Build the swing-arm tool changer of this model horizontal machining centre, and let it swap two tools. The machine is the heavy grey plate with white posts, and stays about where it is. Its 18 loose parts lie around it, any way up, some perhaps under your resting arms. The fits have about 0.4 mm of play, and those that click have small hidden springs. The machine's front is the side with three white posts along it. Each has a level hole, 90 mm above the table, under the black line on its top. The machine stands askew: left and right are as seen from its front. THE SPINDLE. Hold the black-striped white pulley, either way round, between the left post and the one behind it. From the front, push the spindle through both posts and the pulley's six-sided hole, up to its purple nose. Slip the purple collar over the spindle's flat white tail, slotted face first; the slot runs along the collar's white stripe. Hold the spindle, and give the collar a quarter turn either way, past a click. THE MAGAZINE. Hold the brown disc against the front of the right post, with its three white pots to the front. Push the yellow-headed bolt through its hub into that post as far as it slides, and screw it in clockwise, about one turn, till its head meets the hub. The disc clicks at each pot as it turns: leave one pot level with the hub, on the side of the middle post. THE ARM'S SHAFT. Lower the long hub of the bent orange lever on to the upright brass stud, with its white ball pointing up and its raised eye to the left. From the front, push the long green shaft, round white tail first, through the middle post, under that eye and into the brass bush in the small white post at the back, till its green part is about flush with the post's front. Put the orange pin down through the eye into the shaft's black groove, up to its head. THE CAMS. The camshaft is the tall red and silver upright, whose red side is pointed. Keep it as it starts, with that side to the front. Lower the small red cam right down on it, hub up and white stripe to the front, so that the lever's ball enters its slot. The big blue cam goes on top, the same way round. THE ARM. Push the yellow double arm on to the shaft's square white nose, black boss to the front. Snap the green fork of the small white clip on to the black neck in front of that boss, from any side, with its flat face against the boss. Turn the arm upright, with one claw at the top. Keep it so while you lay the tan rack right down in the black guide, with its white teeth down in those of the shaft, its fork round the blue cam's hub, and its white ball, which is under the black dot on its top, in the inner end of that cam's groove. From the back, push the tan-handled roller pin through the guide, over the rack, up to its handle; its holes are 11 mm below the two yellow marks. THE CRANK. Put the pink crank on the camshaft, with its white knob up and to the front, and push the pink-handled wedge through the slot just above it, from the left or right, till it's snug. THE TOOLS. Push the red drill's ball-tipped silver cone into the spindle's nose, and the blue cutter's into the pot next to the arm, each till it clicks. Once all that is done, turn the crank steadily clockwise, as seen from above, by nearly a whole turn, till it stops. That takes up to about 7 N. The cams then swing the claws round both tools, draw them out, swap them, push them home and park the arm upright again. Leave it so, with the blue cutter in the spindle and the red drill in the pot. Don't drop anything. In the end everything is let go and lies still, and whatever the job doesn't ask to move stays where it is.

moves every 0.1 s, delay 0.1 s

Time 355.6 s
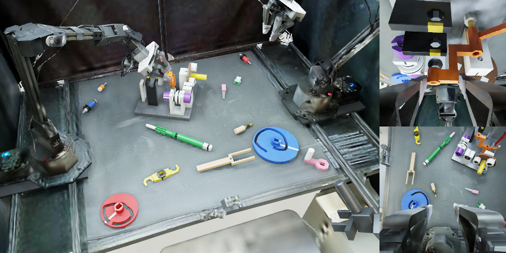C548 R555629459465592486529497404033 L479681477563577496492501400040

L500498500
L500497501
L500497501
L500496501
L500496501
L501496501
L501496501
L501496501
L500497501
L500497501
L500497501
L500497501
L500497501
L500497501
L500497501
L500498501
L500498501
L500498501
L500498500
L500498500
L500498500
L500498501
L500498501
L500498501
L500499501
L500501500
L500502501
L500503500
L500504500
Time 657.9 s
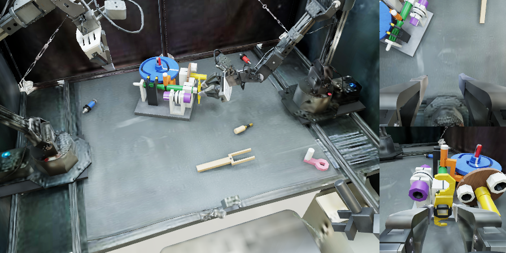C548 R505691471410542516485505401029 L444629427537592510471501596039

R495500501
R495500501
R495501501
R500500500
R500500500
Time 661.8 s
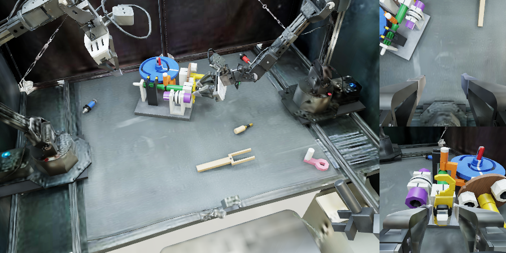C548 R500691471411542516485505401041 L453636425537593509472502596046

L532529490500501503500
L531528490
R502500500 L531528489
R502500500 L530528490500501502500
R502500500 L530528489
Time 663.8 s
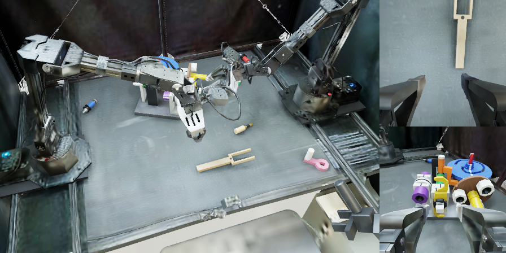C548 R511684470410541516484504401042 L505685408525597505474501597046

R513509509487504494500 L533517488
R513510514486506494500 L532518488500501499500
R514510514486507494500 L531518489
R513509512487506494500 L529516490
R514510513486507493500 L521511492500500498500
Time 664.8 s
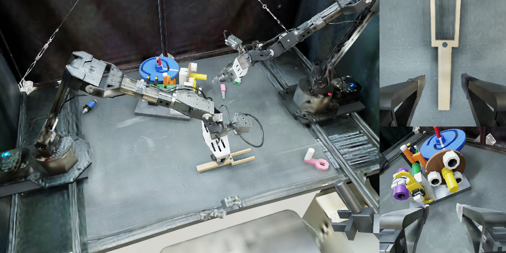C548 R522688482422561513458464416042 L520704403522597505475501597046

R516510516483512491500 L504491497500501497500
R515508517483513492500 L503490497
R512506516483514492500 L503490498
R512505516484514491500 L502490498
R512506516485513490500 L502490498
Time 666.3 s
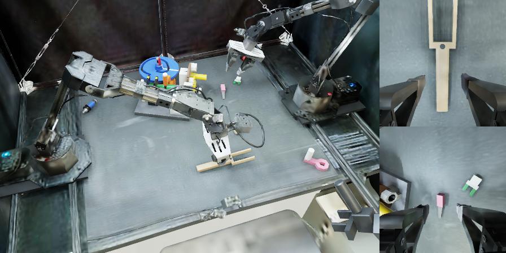C548 R540696503461592499408461495042 L521703402524597505475501597046

R513506515487514488500 L501495500
R512505515487515488500 L501495500
R512505515487515487500 L501495500
R512506514488514487500 L501495500
R512506514488513487500 L500495500
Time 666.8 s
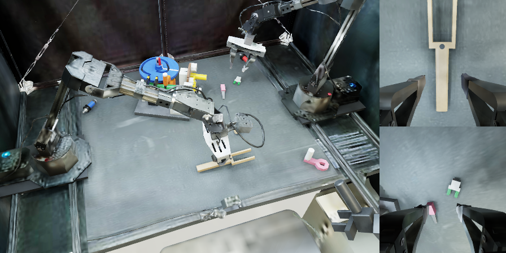C548 R545698510476596488405479523042 L521703402524597505476501597046

R511507512489512487500 L500497500
R510507511491511489500
R507505508493508492500
R504507505496505495500
R502508502497503497500
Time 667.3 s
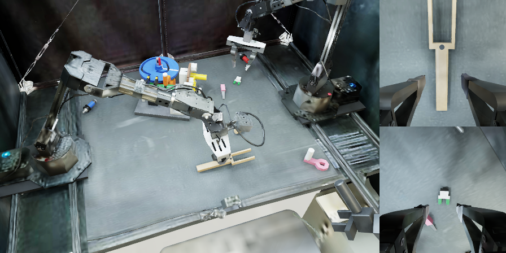C548 R549701514488597479408496538042 L521702402524597505476502597046

R500507501
R500506501
R500505501
R500506500
R500506500
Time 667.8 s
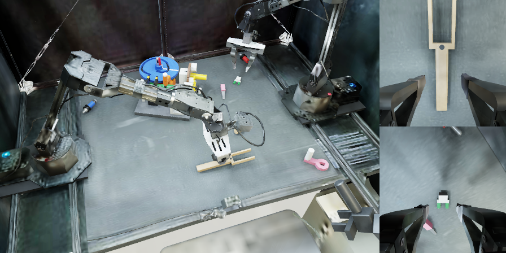C548 R549703515488597479408497539042 L521702402525597505476501597046

R501506499
R501505498
R502504497
R502503497
R502503497
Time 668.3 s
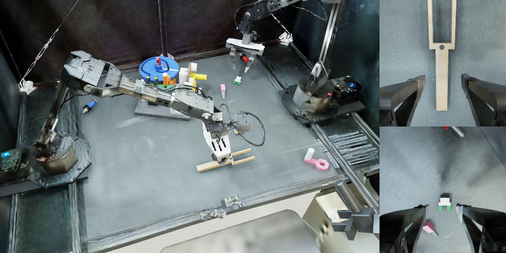C548 R549704516488597480408497540042 L521702402525597505476501597046

R502503496
R502502496
R502502496
R503502497
R503502497
R502502496
R502502496
R502502496
R502502496
R502502496
R502502496
R502502497
R502502498
R501502498
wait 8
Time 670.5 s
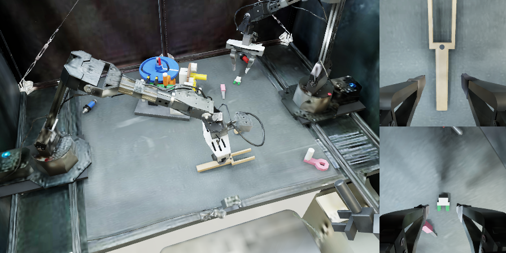C548 R549705515488597478408498540042 L521702402525597505476501597046

L501504500
L502507500
L502513500
L502517501
L501519501
L500519501
L500518502
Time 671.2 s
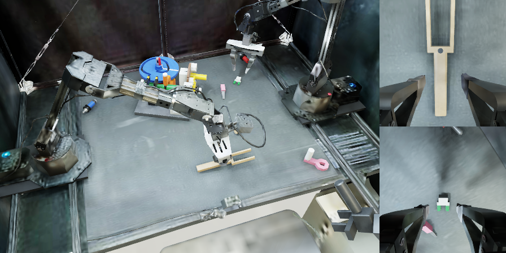C548 R549705515489597478408498540042 L522704402526596504476502597046

L500517502
L499516502
L499514502
L499514502
L499514503
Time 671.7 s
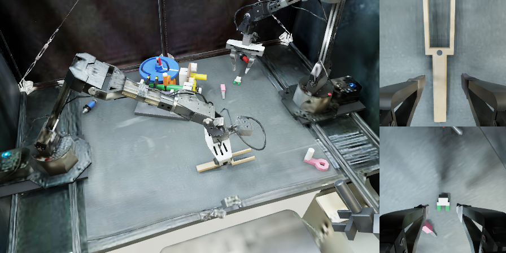C548 R549705515489597478408498540042 L523707402526596504476502597046

L499513503
L499513503
L499511503
L499509503
L499509503
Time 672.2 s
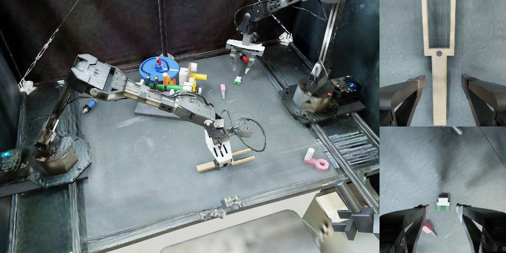C548 R549705515489597478408498540042 L523708402526596504476502597046

L499509503
L499506503
L499506502
L499506502
L499506502
L499505502
L499505502
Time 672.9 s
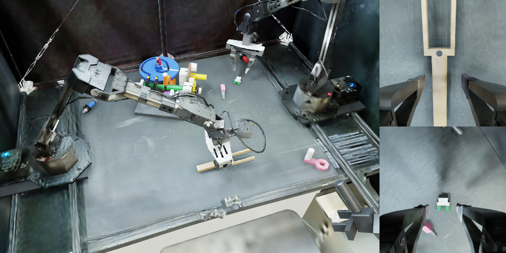C548 R549705515489597478408498540042 L523710402525597504476502597046

L499504502
L499502501
hold
hold
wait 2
L500500501500499500460
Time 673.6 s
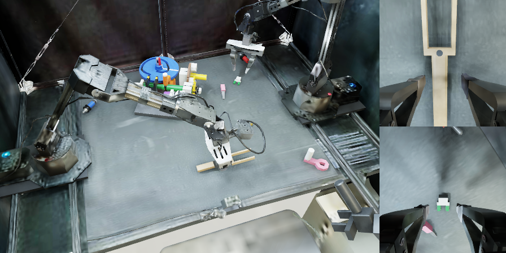C548 R549705515489597478408498540042 L523710402525597505476501597039

L500500501500499500460
L500500501500499500468
L500500500500499500481
L500500500500499500481
L500500500500500500481
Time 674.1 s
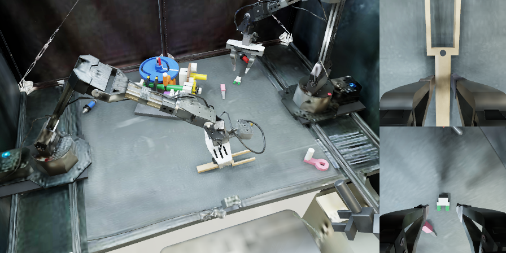C548 R549705515489597478408498540042 L523710402525597505476501597020

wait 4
L500494500
L500488500
L500477500
L502465500
L505461500
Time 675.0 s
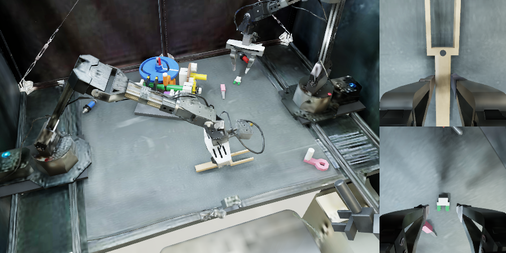C548 R549705515489597478408498540042 L521708403521598505475500597020

L506463499499500496490
L505471499499500497490
L505475500499500497490
L505479501500500497490
L506480501500500496490
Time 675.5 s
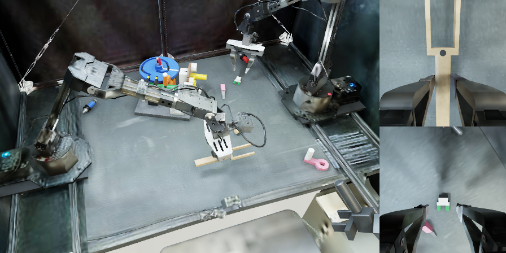C548 R549705515489597478408498540042 L521702402521598505475501597020

L506482501500500496490
L506483501500500496490
L506484501500500496490
L505484501500500496490
L506484501500500496490
L506484501500500496490
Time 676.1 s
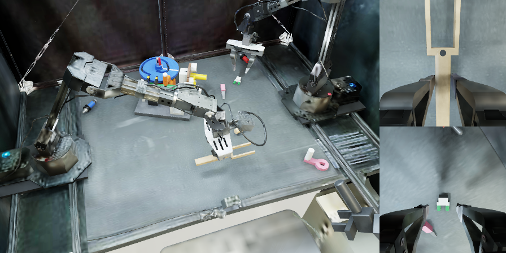C548 R549705515489597478408498540042 L521701402522597505475501597020

L505485501500500497490
L505485501500500497490
L505486501500500497490
L506486501500500496490
L505486501500500497490
L506486501500500497490
L505486501500500497490
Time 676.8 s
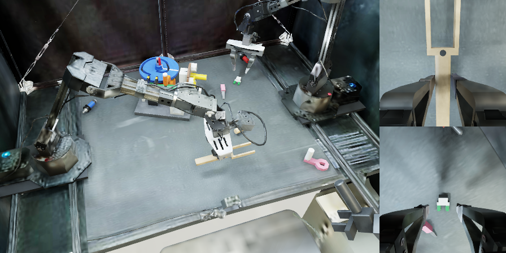C548 R549705515489597478408498540042 L521700402522598505475501597020

L505487501500500497490
L505487501500501497490
L505487501500501497490
L505487501500500497490
L505487501500500497490
L505487501500500497490
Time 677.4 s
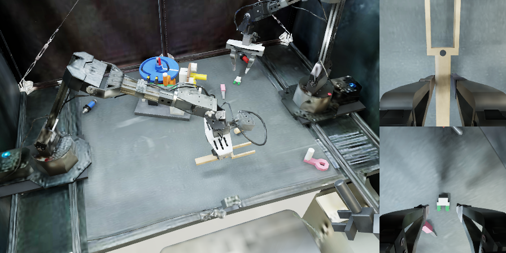C548 R549705515489597478408498540042 L521700402522598505476501597020

L505487501500500497490
L505487501500500497490
L505487501500500497490
L504489501500500497490
L503492501
L502495500
L501497500
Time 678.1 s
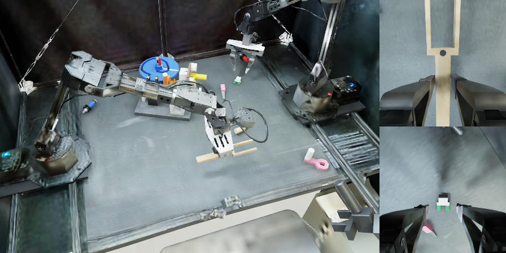C548 R549705515489597478408498540042 L522698403524597505475501597020

L501497500
L499488504499498499490
L496479508499497500490
L491463515499494500490
L489451520499492500490
L485448523499490500490
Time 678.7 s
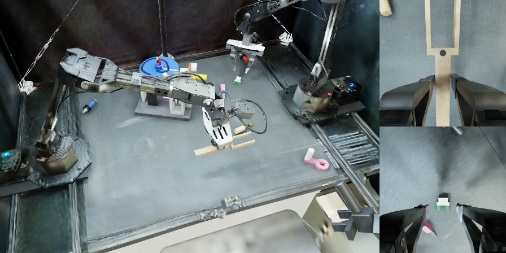C548 R549705515489597478408498540042 L520687407523597505471501596020

L483449525499488501490
L480457529498487501490
L477464533498486501490
L476475535499485501490
L476484535499485501490
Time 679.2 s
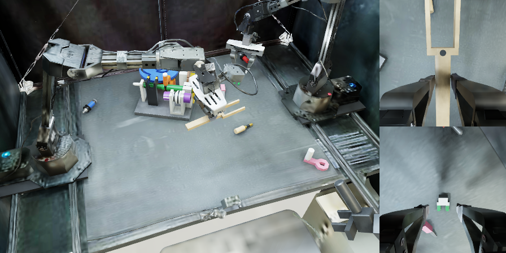C548 R549705515489597478408498540042 L511669421521597508453503588020

L479492527499488502490
L478500528498488503490
L476505530498488503490
L475506531498487503490
L474506532499486503490
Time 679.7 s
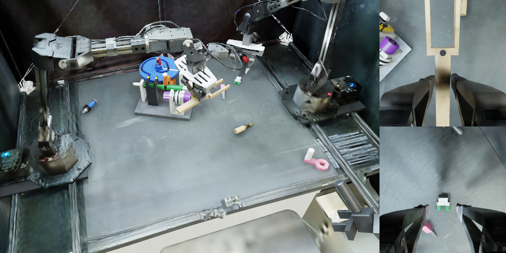C548 R549705515489597478408498540042 L501666437518598511436504576020

L474506532499486502490
L475506530499487502490
L475507531498486503490
L475507533498486503490
L475506532498486503490
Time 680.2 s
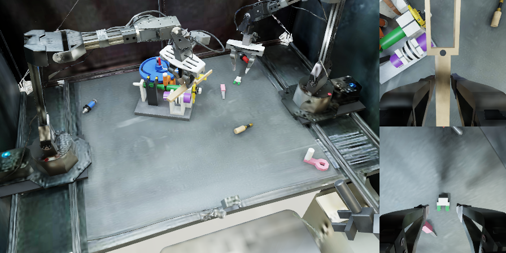C548 R549705515489597478408498540042 L492665450515598512423504563020

L474506532498486502490
L474507531498486502490
L475507530497486502490
L475508530497486503490
L475508531497486503490
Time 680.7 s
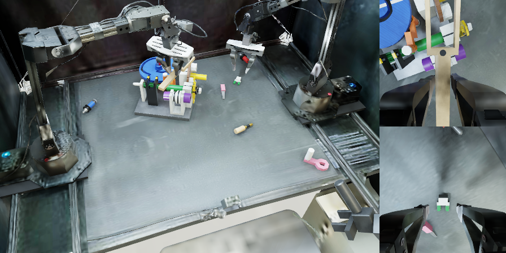C548 R549705515489597478408498540042 L481665465511598513411504546020

L476509530497486503490
L477510531498486502490
L477512532498486502490
L481513529497488502490
L483515527497489502490
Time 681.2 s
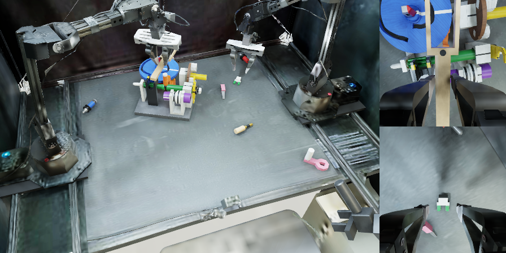C548 R549705515489597478408498540042 L470666479508599514404504527020

L485516522497490502490
L488515519498492502490
L491515515498493502490
L494513511498495502490
L496515508498496502490
